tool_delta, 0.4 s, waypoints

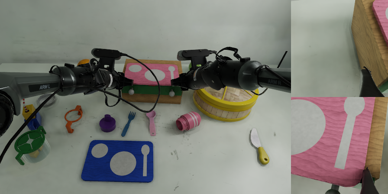R 146 406 522, -13 69 71, 98 0 18, 29. L -96 405 534, 15 61 78, 98 0 -19, 29. Camera 520, 1 67 74, 100 -1 0

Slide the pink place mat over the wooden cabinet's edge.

R494494495502500500501 L494505494497500501501
